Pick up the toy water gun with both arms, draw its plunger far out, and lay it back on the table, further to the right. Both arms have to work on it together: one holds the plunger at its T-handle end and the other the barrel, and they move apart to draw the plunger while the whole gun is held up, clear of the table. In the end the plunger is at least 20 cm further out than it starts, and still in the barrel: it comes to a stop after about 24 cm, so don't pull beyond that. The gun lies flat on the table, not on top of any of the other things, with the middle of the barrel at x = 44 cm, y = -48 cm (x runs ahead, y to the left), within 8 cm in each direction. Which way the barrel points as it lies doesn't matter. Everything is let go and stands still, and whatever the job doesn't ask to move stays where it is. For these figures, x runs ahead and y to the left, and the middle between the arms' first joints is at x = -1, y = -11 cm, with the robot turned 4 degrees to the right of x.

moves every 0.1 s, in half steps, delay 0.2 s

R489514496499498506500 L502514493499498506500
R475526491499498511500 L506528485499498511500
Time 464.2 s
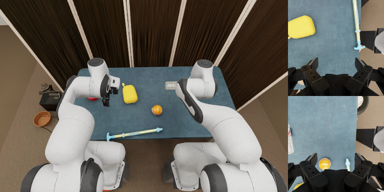C558 R574716374502600499500499400085e573629257 L449713376499600501497501400085e447630257

R462542487499496518493 L510544477499496518493
R458548485499496521493 L509548473499494521493
R455552482499496524491 L508550471500494523490
R456550483499496521500 L509550473500494523500
R455548485499496521491 L508550471499494521492
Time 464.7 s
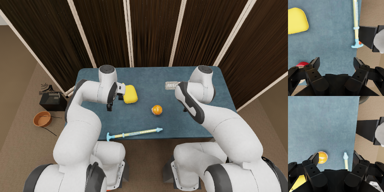C558 R565726370486599497504497400078e576629258 L451724370484599498501498400077e450631256

R452548484499496521495 L508550471499494521500
R454548483500496523492 L507548474499496521493
R454548483499496521500 L509550473499496521500
R455548482497496522493 L508550471499494521492
R454548483499496521500 L508550471499494521500
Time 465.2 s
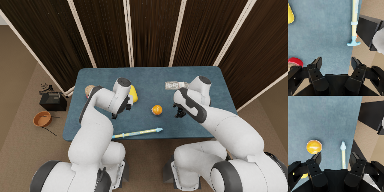C558 R553738365468594494508497400065e581628262 L453737362465594495506497400065e454630257

R454548483499496521495 L508548471499496521494
R452548481499496521500 L509548473499496521500
R454546483499496521500 L506548472499494521500
R454546483499496521500 L506548472498494520500
R451546480499496521500 L505548471498496520500
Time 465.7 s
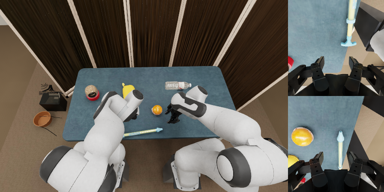C558 R541750360450586491513497401059e586625273 L455750353448585492512498401058e458627265

R452546481499498521500 L505546471499496518500
R475528491501500512500e484492548 L506526485501498512500
R479524493501500504500e477494536 L504524489499498506500
R474520493501500504500 L503524488
R468530485 L504532479498498504500
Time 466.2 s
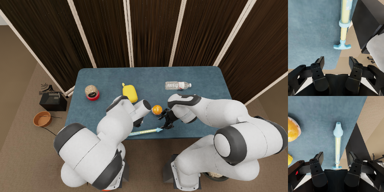C558 R532759356440579489515498401059e585622287 L456759347438578489515498401058e462624277

R483520495 L503518490
R489510499 L501512494
R488510497 L502514493
R485518491 L501518489
R488516494 L501514492
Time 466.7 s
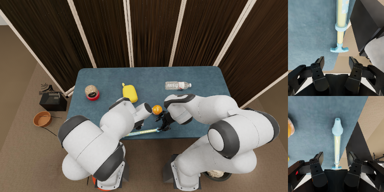C558 R527764353438578489515498401059e582621293 L456764344437577488516498401058e463623282

R489510499 L501510494
R490510497 L502510493
R489512496 L502512493
R490512497 L501512494
R494506499 L500508497
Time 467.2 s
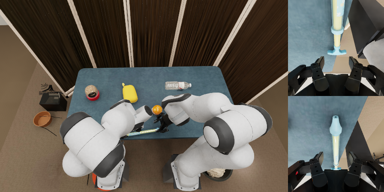C558 R524767352438578489515498401059e578621297 L457767341437577488516498401058e463623285

hold
hold
hold
R492516499 L493516501
R483532498 L483532498
R478542497 L481542495
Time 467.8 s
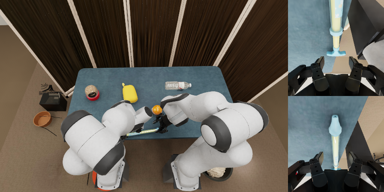C558 R523768351438578489515498401059e576621300 L457768341437577488516498401058e463623288

R478538502 L482538496
R480532500 L484534500
R483536498 L484536500
R483534498 L487534500
R484530500 L488530501
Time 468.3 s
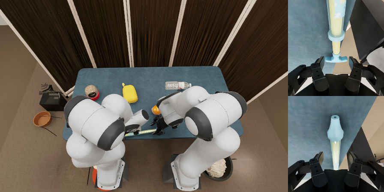C558 R519777351439578489515498401059e564623310 L452777340437577488516498401058e462623303

R490520500 L490520500
R494514499 L492514499
R496506501500498503483 L497504502501500502484
R496504501498498501483 L498502501501500502484
R498502501500500500470 L498500501501500502470
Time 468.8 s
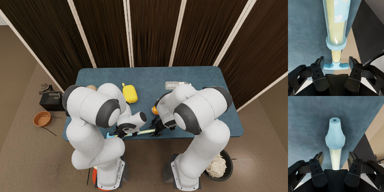C558 R516783350438578489516498401056e556626317 L450783340437577488516498401056e456625318

R501502502500500500479 L499500498500502500479
R502502499500500500461 L499500498500502500460
R500502500500500500470 L499500498500500500463
R500502500500500500477 L498500501500500500472
R500502500500500500477 L498500501500500500480
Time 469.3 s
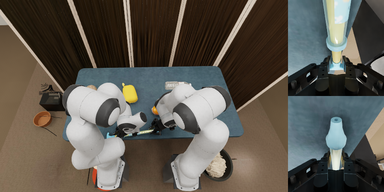C558 R516783350438578488516498401023e556627317 L450783339437577488516498401024e456625319

R500502500500500500477 L498500501500500500480
L498500501500500500480
R504490502 L502488503
R507478505 L507476505
R518448514 L518448514
R529426518 L529430518
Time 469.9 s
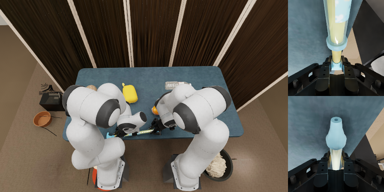C558 R516782351438578489516498401023e558626315 L450782340437577488516498401020e457625315

R537416524 L537420524
R540420525 L540422525
R524456514 L525458513
R507486502 L508488501
R497506492 L497510490
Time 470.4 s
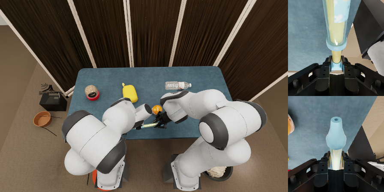C558 R524764358438578489516499401023e576621300 L458763347437577490515499401020e464623286

L498506497
hold
hold
hold
hold
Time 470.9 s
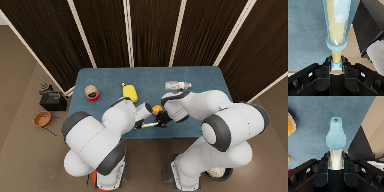C558 R524765357438578488516498401023e578621299 L457765346437577489516498401020e464623286

hold
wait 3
R515500509500498500490 L508500501500498500490
R531500517500496500490 L517498502500496500490
R551500529498492501490 L527498505500492500490
R557502534498490501490 L529498505498490501490
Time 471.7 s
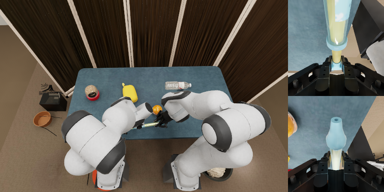C558 R527765358438578488517498402023e578621299 L459765346437577488517499402020e464623288

R560502537498492501490 L532500505500490500490
R557500534500492500490 L531500507500492500490
R557500534500492500490 L529500505500494500490
R558502535499492498490 L528500503498494501490
R557502537498492501490 L529500505498494501490
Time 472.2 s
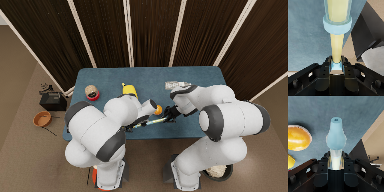C558 R542764367439578483525499403023e577622305 L467765348438577483525499403020e464623296

R558500538500494500490 L528498506500494500490
R558500535500494500490 L529498505500494500490
R558500535500494500490 L529498505500494500490
R558502535497494500490 L531500504498494501490
R558502538499494498490 L529500505498494501490
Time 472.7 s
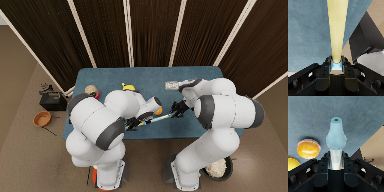C558 R555764375440578480530499405023e576624313 L474765349440577480530499405020e463623304

R558502538500494500490 L529500505
R558502538 L529498505501496502490
R560502537498494501490 L528498503498496501490
R558500538 L531498504498496501490
R557500540500494500490 L529498505498496501490
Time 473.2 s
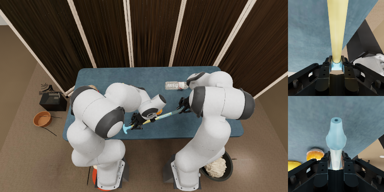C558 R573764384441578477535498406023e574628325 L482765351441577477535498406020e461625314

R557500537 L529498505501496502490
R558502538500496500490 L530500502500496500490
R558502538500496500490 L528500503498496501490
R557502540500496500490 L529500505
R558502538500496500490 L529498505498496501490
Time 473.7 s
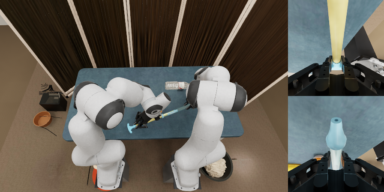C558 R588764393442578475538498408023e575634336 L490765353442577474539498408020e461627322

R558502538 L530498502
R557502540500496500490e527534540 L530498502500496500490
R557506540500496500490e528536539 L531502504
R558508541500496500490 L529504505498496501490
R554520539 L528514503
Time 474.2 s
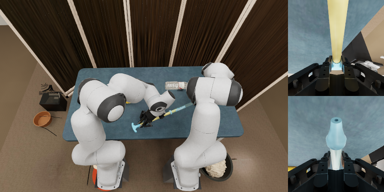C558 R603764402443578473541498409023e578642346 L498765355443577473542498409020e462631330

R548528539498496501490 L528524503
R538544532 L520540502501498502490
R524548524 L511544501
R510540515 L506536501
R501532512 L504530502
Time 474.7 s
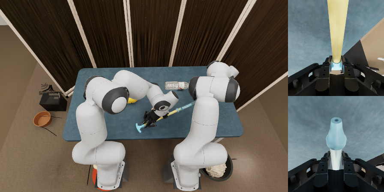C558 R615772408444577471543497410023e584652355 L504772356443577471544498410020e464636339

R500528510 L503526500
R498532507 L502526499
R498528507 L500522497
R499520508 L503516500
R499518508 L503514498
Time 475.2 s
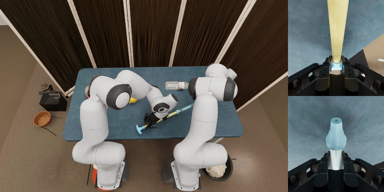C558 R616779409444577470543497410023e585657359 L504779356443577471544498410020e466641345

R498514507 L502510499
R498516507e510506503 L500510497
R498516507 L502512499
R499518506 L502514496
R497512505 L502508499
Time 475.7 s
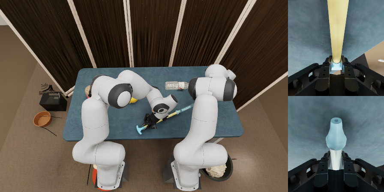C558 R616782409444577471543497410023e586658360 L504782356443577471544499410020e466643347

R495506507
R495502507
R497504505
R497504505
R497504505
R498502504 L502498496
L502498496
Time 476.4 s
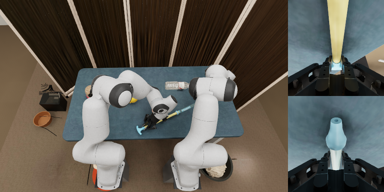C558 R616783410444577471543497410023e587659360 L504784356443577471544499410020e467644348

hold
hold
hold
R498500501500498500535 L500500500497500500538
R498500501500498500535 L500500500497500500538
R500498500500500500535 L500498500500500500538
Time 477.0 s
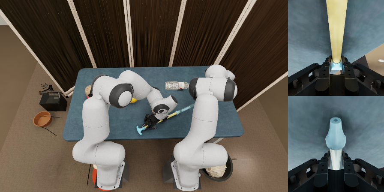C558 R616783410444577471543498410023e587659360 L505783356443577471544499410020e467644347

R503498498500500500528 L500498503501500502530
R503498498500498500519 L500498503501500502521
R502496499500498500511 L501498502500500500513
R503484500 L505488503
R508474501 L508476504
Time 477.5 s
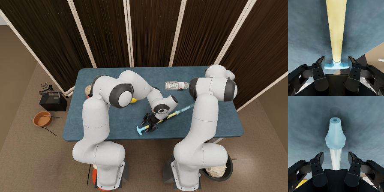C558 R616783410444577471544498410057e587659360 L505783356443576471544498410056e467643347

R519440505500500500514 L517440509500500500514
R526416510499500498514 L524414511500500500513
R530402512499500498524 L528400513500500500524
R530406512498498501516 L529406511498498501516
R517452505498498501513 L515450506497498500513
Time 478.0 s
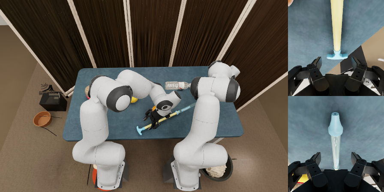C558 R620770413444578472543498410071e588655357 L509770359443577472543499410071e467639341

R507490499497500500507 L504488502497500500506
R496510495 L496508495
R499506498 L499506498
hold
hold
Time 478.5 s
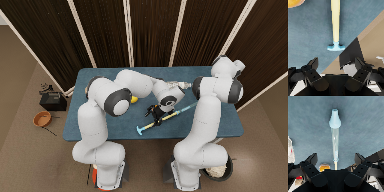C558 R622761414444577471544498410085e589653355 L512761360443576470544498410085e467635336

hold
hold
hold
hold
hold
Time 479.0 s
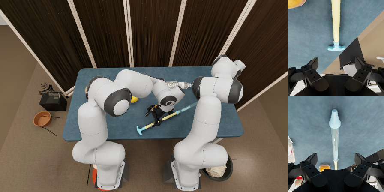C558 R623761414444577471544498410085e589653355 L512761360443576471544498410085e467635336

hold
hold
hold
hold
hold
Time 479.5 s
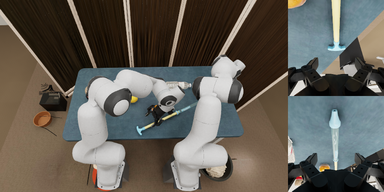C558 R623761414444577471544498410085e589653355 L512761360443576471544498410085e467635336

hold
hold
hold
hold
hold
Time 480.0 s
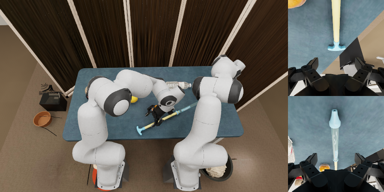C558 R623761414444577471544498410085e589653355 L512761360443576471544498410085e467635336

done
